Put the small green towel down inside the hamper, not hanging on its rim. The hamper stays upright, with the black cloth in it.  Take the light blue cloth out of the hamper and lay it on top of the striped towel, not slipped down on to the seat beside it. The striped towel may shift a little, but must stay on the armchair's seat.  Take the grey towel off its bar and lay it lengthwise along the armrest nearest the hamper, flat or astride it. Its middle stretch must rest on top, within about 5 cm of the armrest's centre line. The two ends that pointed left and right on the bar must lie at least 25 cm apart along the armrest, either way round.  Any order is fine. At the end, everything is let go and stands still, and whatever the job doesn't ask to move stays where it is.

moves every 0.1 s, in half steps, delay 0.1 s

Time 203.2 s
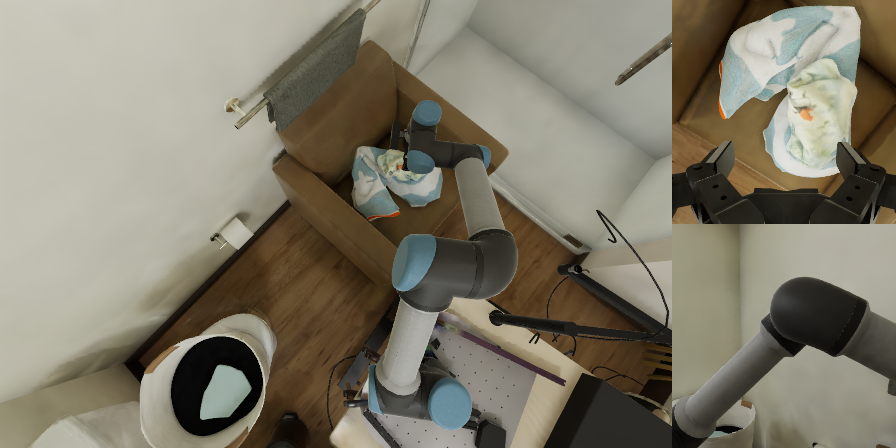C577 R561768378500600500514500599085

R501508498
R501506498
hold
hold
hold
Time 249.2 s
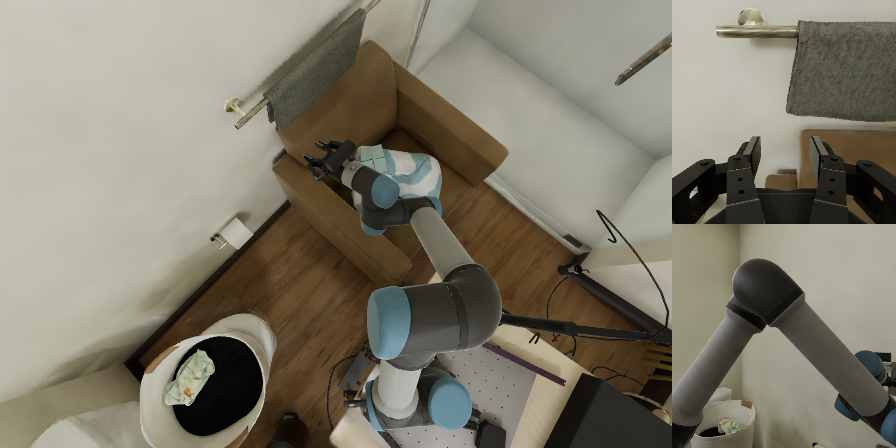C577 R478717361431541560565500576042

R503500503
R503500503
R503502503
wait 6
R494500508
R481492532497502497500
R461478564492502494500
R436462595489500488500
R411444616486500485500
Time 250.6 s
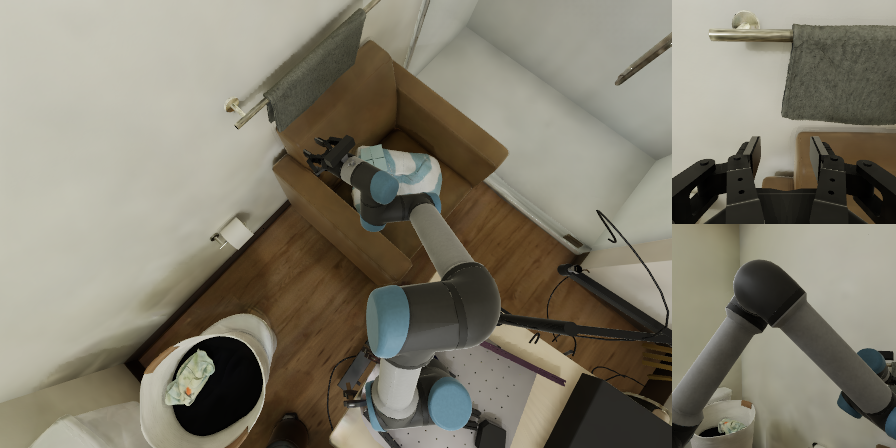C577 R477716365432542560566500575042

R392430624483500482500
R382418618483498482500
R381414599485498481500
R392420576487498483500
R414436551490498486500
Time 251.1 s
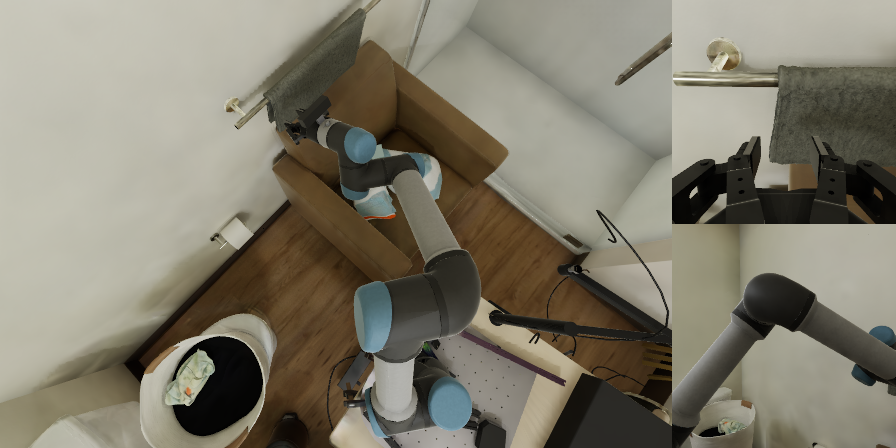C577 R463705383436552557567501575042

R442458530493498489500
R462478514494498493500
R478492504
R485500500
R489502499
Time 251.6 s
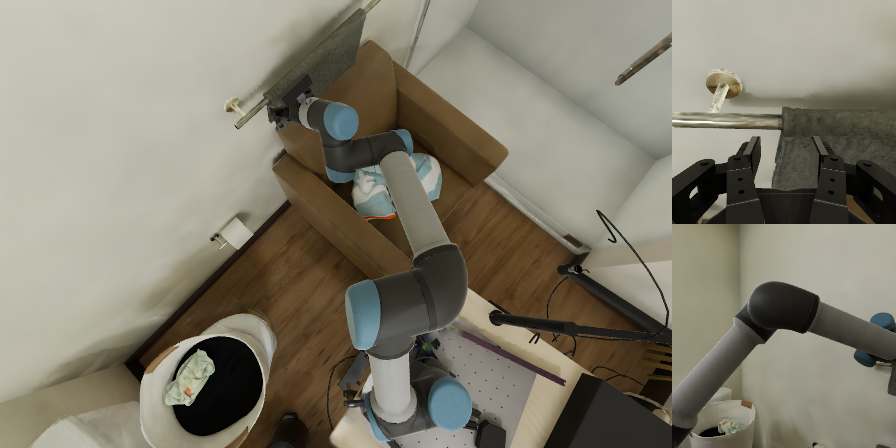C577 R455698388439557554566500575042

R491504498
R493504498
R495504497
R498502499
hold
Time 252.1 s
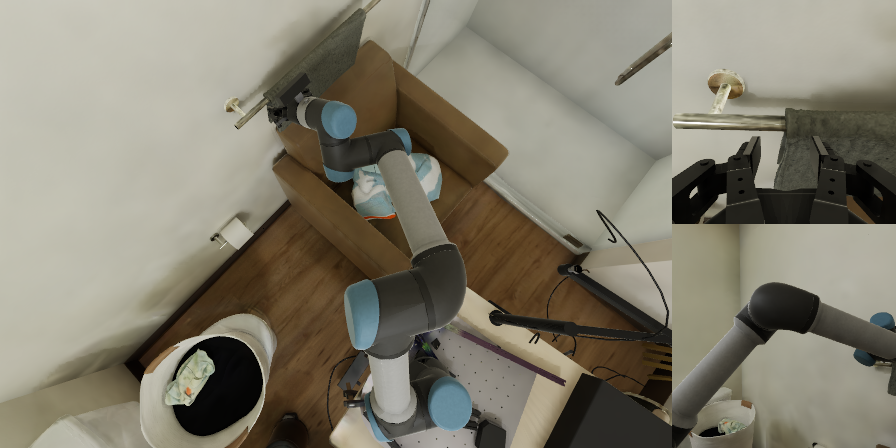C577 R454698388439558554566500575042

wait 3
R494502508502502501500
R486506518
R480508526501504502500
R477508529
R477512529
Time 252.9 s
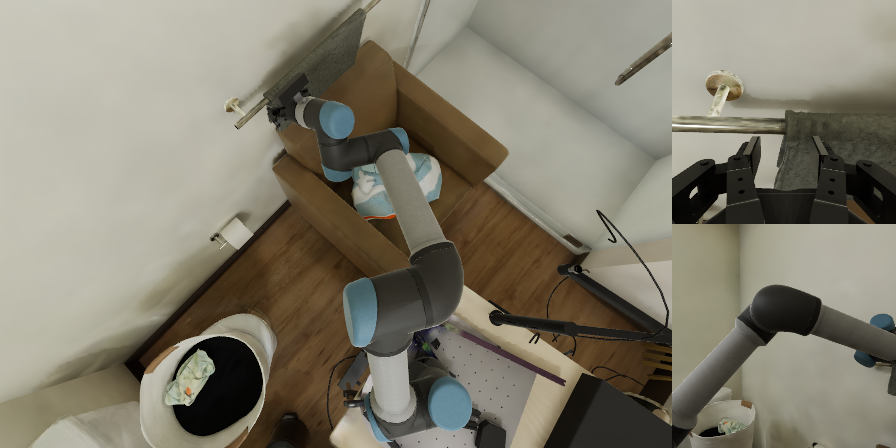C577 R452699389439558554566500575042

R477514525
R482514519
R487510514500502500460
R492506508499502498460
R495504505499502498460
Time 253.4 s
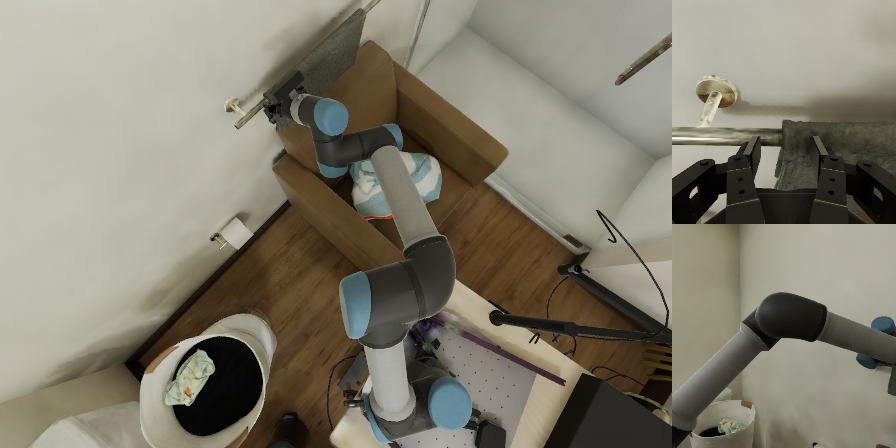C577 R449701393439557555567500574042

hold
R498500501500500500468
R498502501500500500482
R498502499500500500491
R498502499500500500491
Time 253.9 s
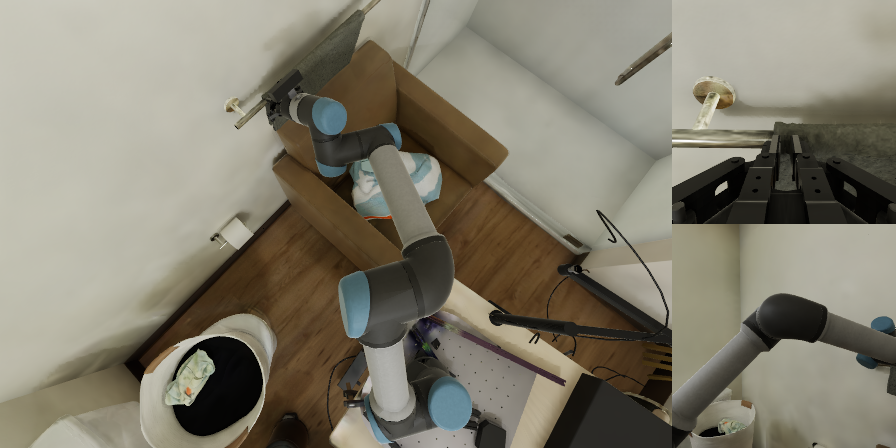C577 R449701393440558555567500574009

R498502499500500500491
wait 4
R503488497
R507478494
R510466491
R512456489
R515448488
R518442489
R517450493
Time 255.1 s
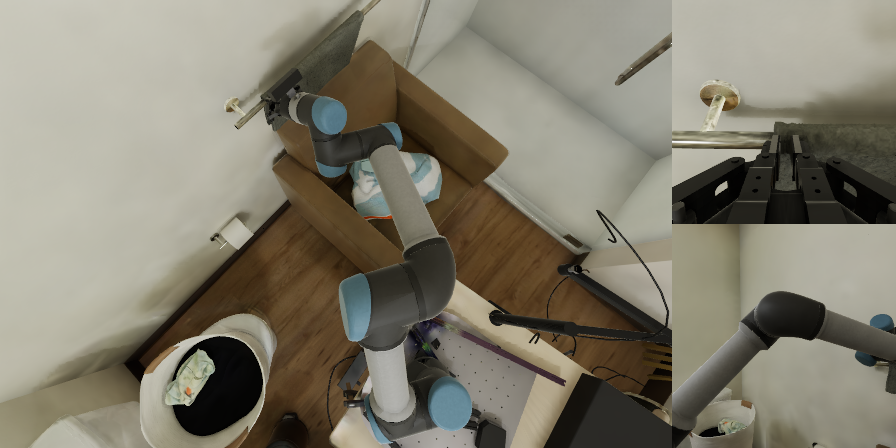C577 R449698392440558555567500574009

R515460496
R512470499
R511476501
R511480501
R511482501
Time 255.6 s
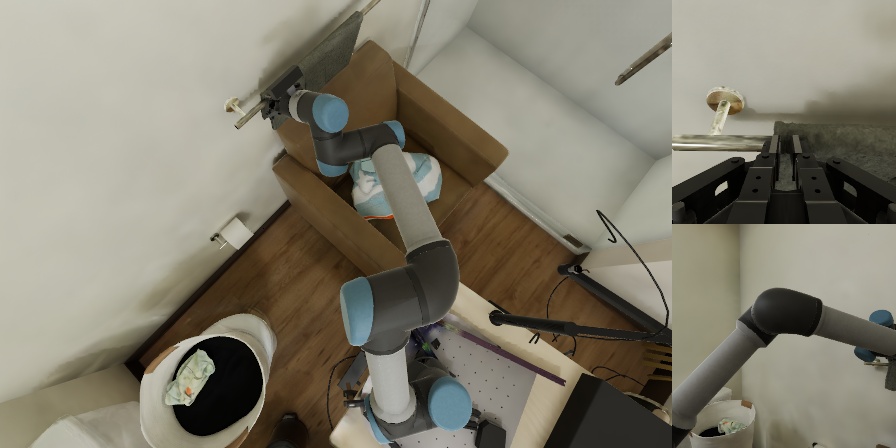C577 R450695391440558554567500574009

R511482501
R509486502
R505492503
hold
hold
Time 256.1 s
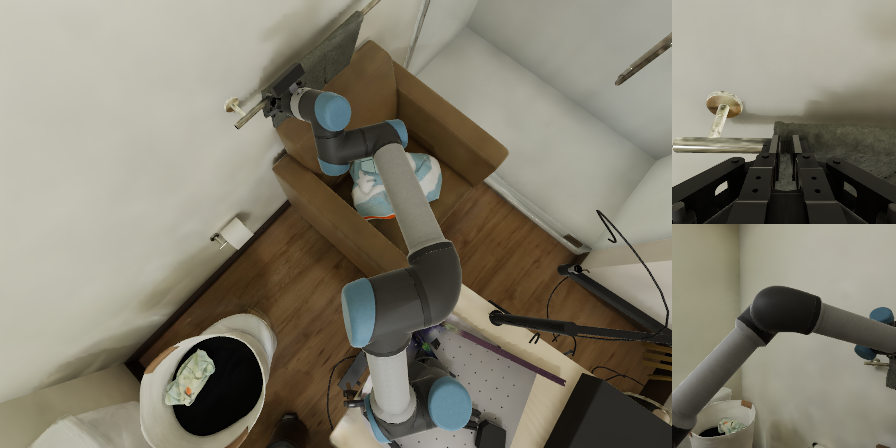C577 R451693391440558555567500574009

hold
hold
hold
R498504501
R498504499
R498506499
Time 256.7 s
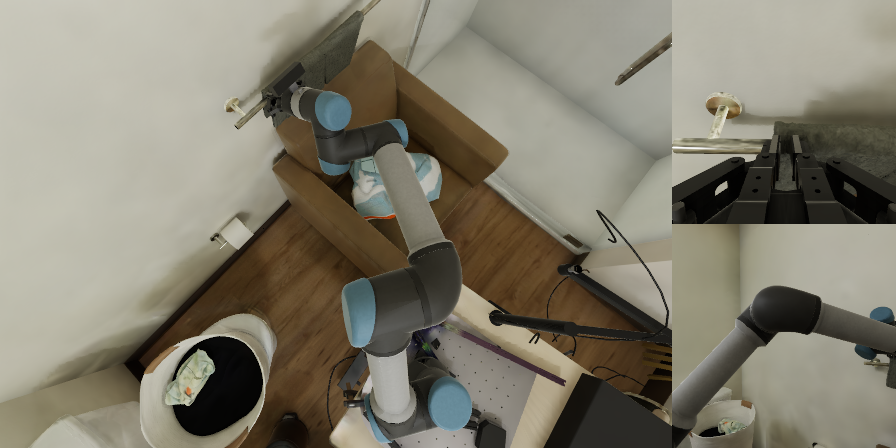C577 R451692391440557555567500574009

R498506499
R498506499
R503502497496500501491
R516488492491498504491
R538468480482498509491
R563440465471496514491
R589408446460496521491
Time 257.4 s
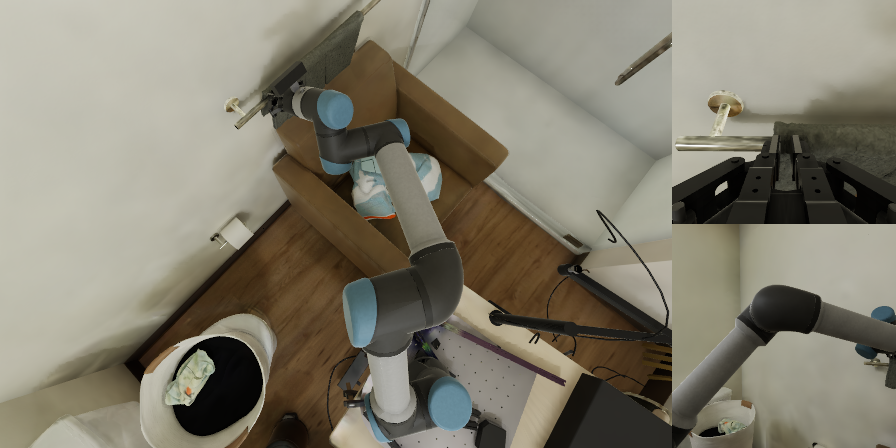C577 R453692390438559553567503574009

R611378425450496530491
R628350404441498536491
R637326383435500544491
R609356403449502536491
R608342393449504540491
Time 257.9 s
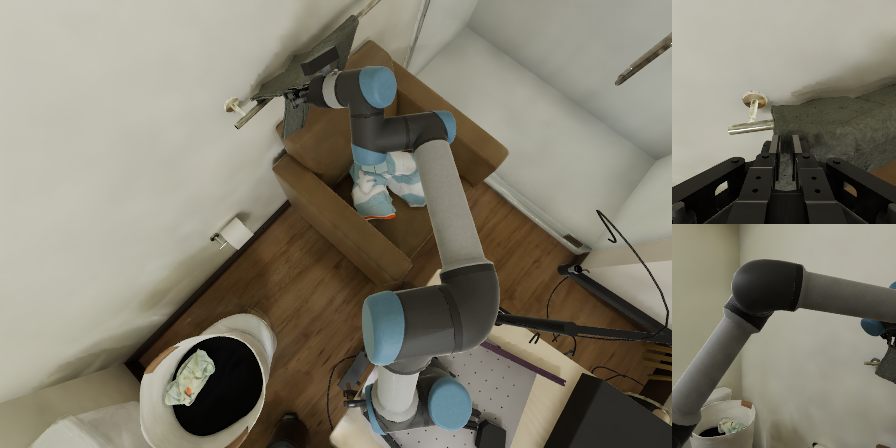C577 R468675380429560536563532571009

R608332385448506545491
R612314374443508552491
R589348396455508543491
R586344395456510545491
R579350399460510544491
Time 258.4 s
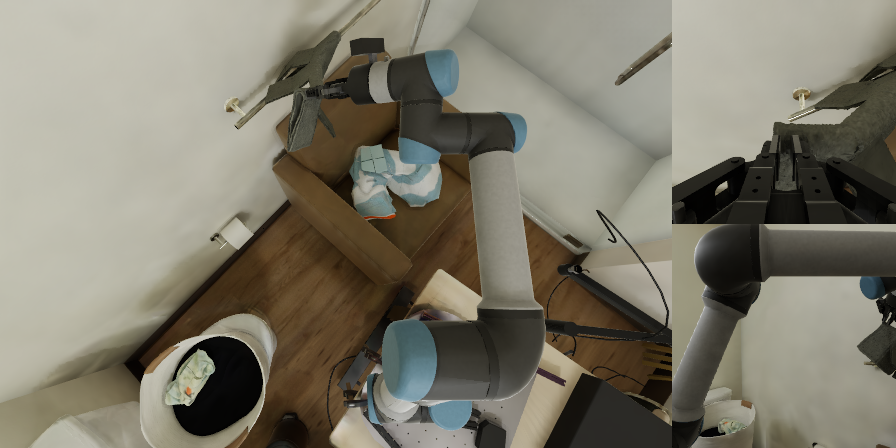C577 R484652363417551522554563556009

R576352402462512543491
R566366412467512540491
R552394431475510531491
R535426454483506521491
R522454472491504513491
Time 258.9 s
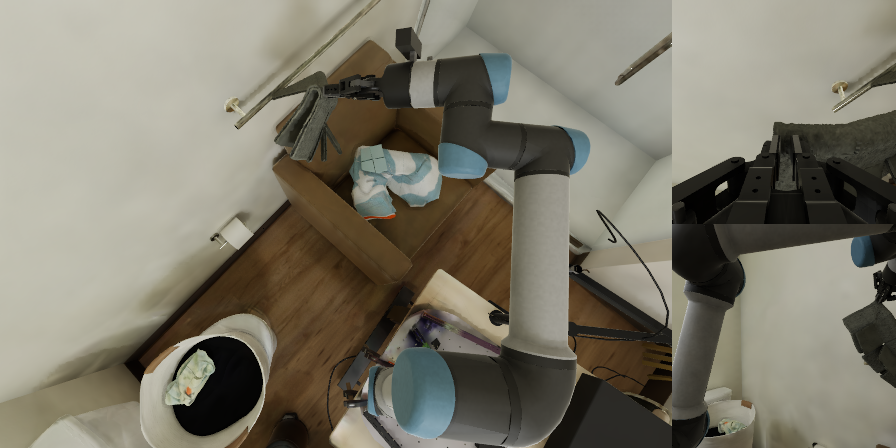C577 R494633351409537519541582540009

R512472484496502507491
R508482490
R504488493
R503490495
R503492495
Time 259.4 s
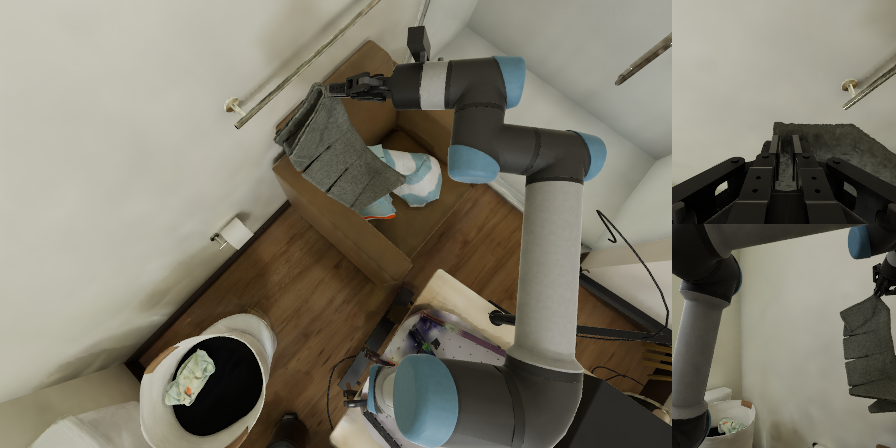C577 R496629348408533519538585537009

R501496498
hold
hold
hold
hold
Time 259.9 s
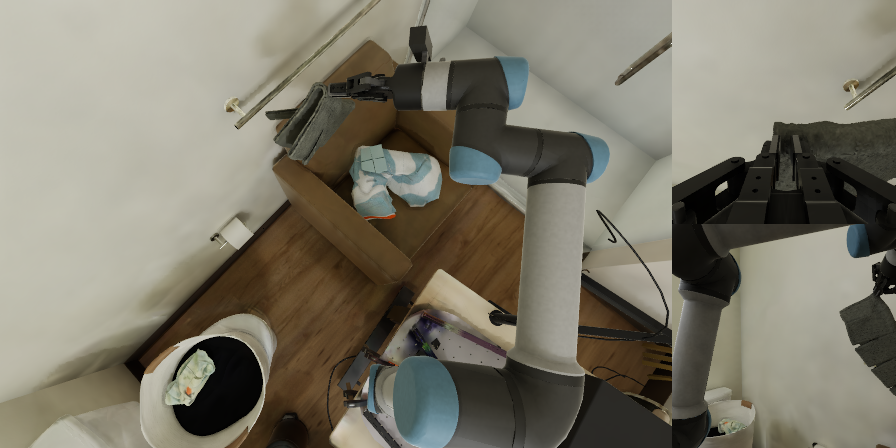C577 R496628348408533519538585537009

R510512497498502499491
R536542488491504496491
R575590472481510492491
R616644445468514490491
R649696407458516488491
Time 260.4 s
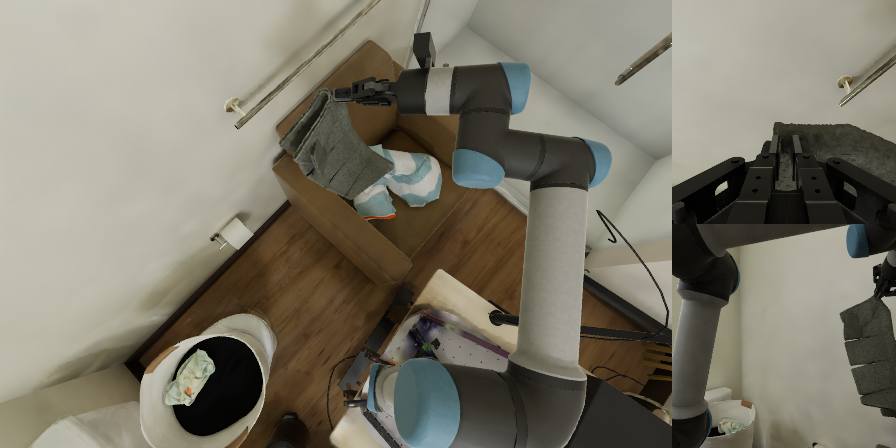C577 R500632346408535520540586533009

R625666416464514491491
R633692376457514493491
R631710335451512496491
R602670360460510498491
R594686322455508501491
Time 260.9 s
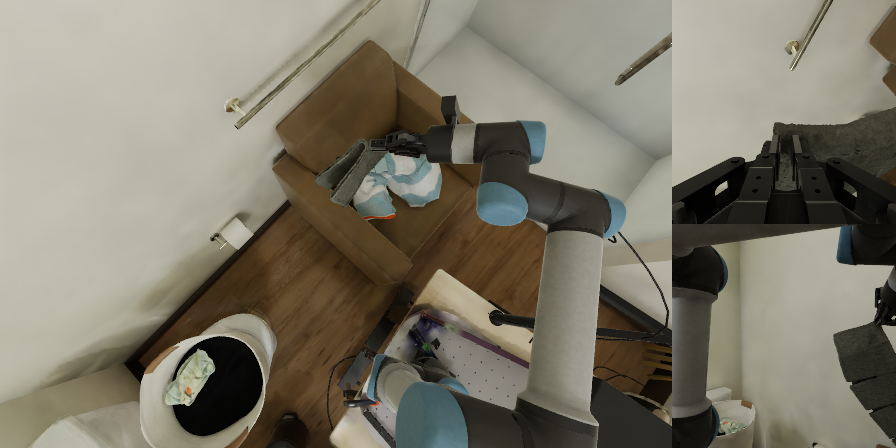C577 R520660331412543518546588512009

R563636363466506503491
R555648331460504506491
R540652307459504511491
R527620342468502511491
R514616333469502514491
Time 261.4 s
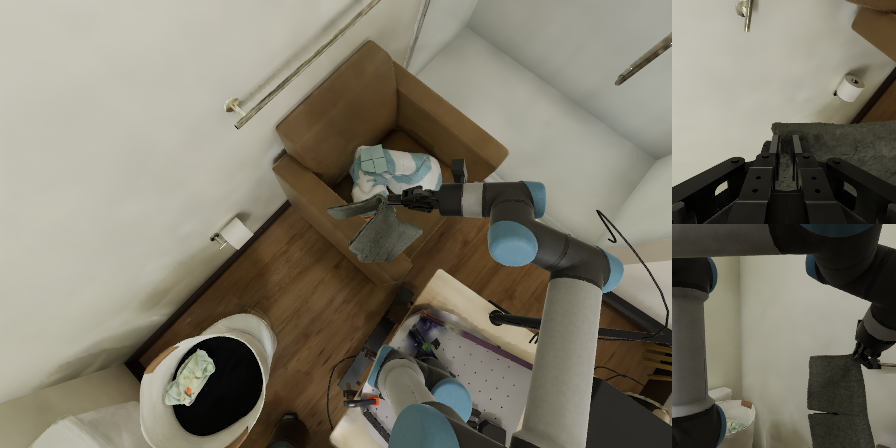C577 R531683307411545512544589492009

R504598348473502515491
R498578374476500512491
R495554410484500510491
R496532445489500507491
R496518470495500503491
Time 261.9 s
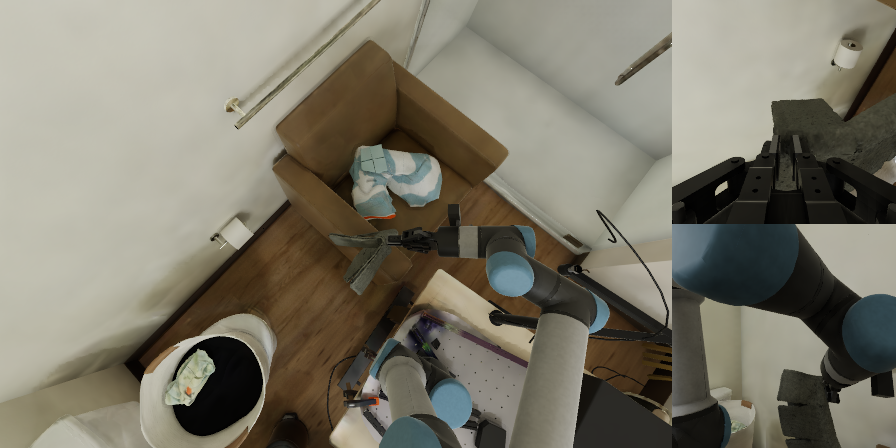C577 R532697287409540508538590480009

R498508484
R500504492
R501502496
hold
hold
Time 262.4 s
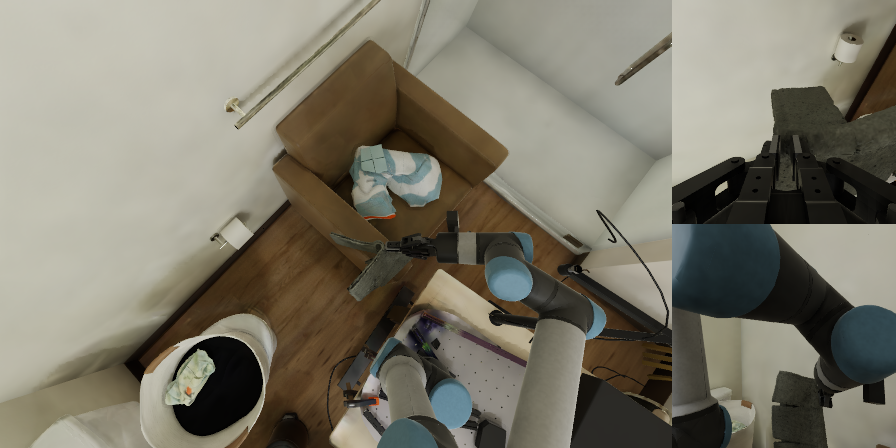C577 R532699284408539507537590478009

hold
hold
R500504506
R498512517497498497491
R495526536492498494491
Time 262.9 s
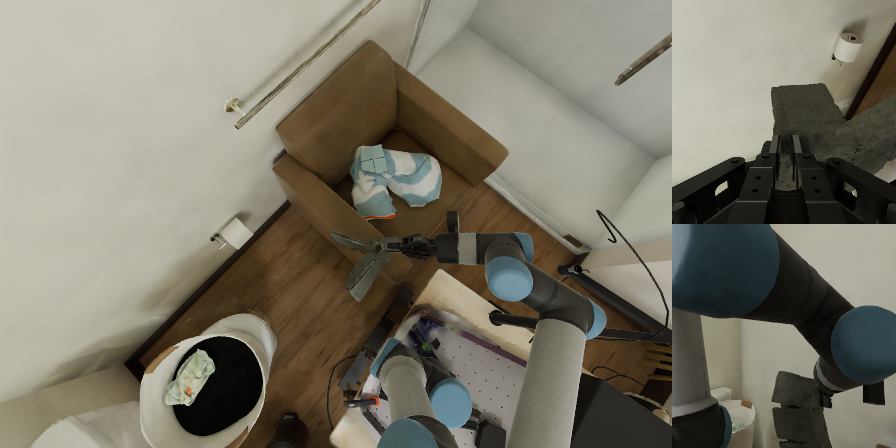C577 R532699284408539507537590478009

R489544559489496490491
R481564584486496487491
R470582605483496484491
R455598621482496480491
R438610632482498480491
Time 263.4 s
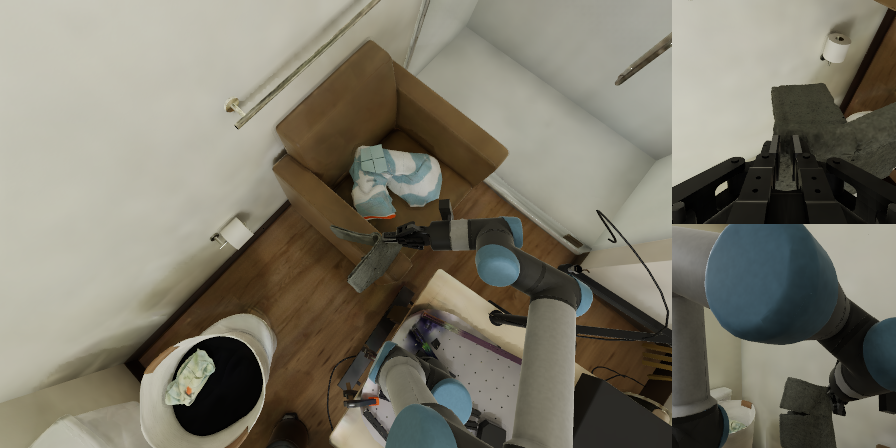C577 R530706293410544503542587473009

R418620637482498480491
R399626636484500479491
R385628629485502481491
R375624615487502483491
R373616599490504486491
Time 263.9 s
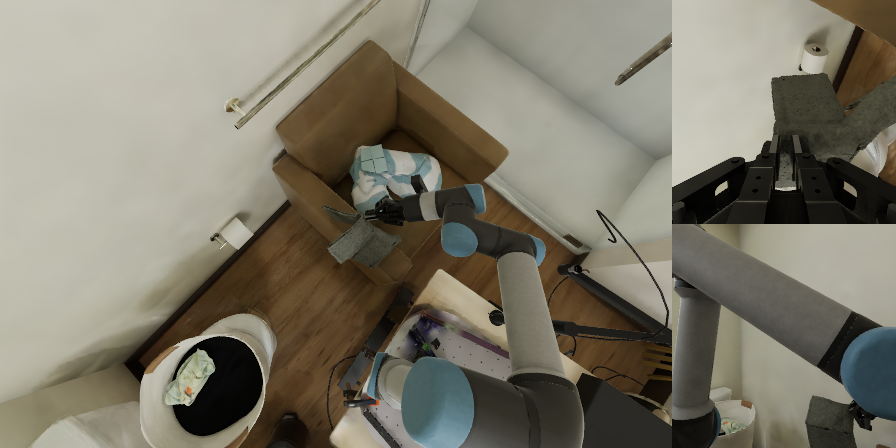C577 R519724313416554498551579466009

R379604581491504490491
R393588563494502491491
R416566543495502495491
R443542527
R465526515
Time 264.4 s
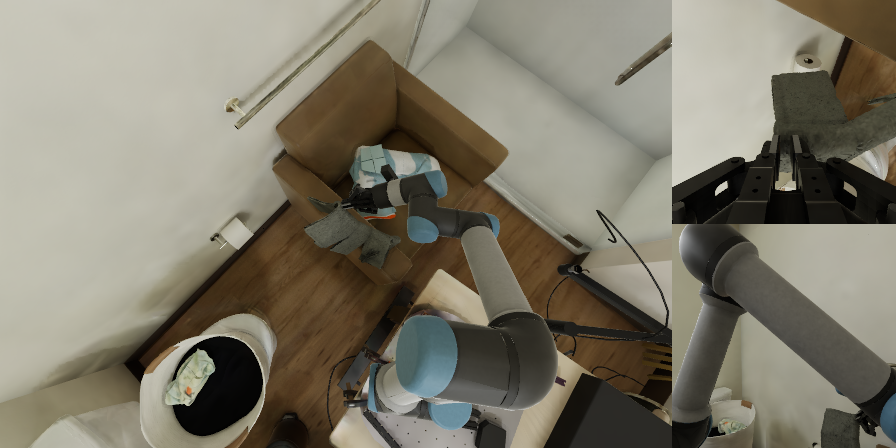C577 R503738324419558497555574462009

R479514508
R486506504
R492504502
R494502502
R494502502
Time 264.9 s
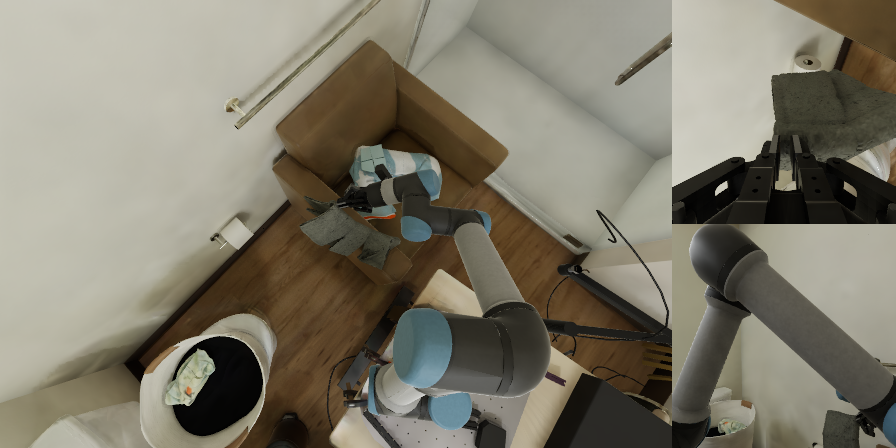C577 R500740326419559497555574461009

R496500501
hold
hold
hold
R494508510498500499491
